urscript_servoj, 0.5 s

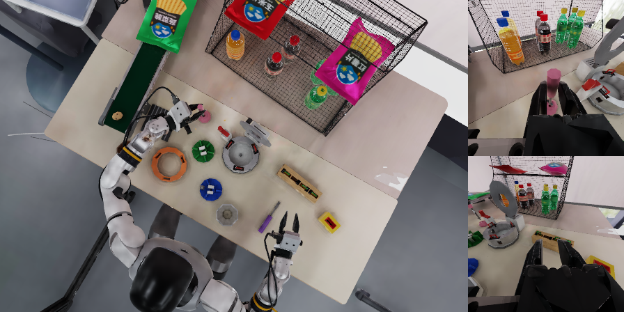R joints 13 -35 -33 -43 43 47 17, 277 -233 153, 92 22 -31, 24 -97 1, 23. L joints -49 54 -33 25 -55 20 -23, 444 170 124, 79 -48 -38, -52 -85 0, 16. Camera 263 -42 1268, 8 4 -100, 47 -88 0
servoj([0.2315, -0.6050, -0.5725, -0.7454, 0.7431, 0.8140, 0.2987]) # right
rq_move(182) # right
servoj([-0.8593, 0.9458, -0.5826, 0.4365, -0.9669, 0.3448, -0.3969]) # left
rq_move(206) # left

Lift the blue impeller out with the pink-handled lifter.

rq_move(179) # right
servoj([-0.8335, 0.9214, -0.5823, 0.4519, -0.9567, 0.3074, -0.3792]) # left
rq_move(255) # left
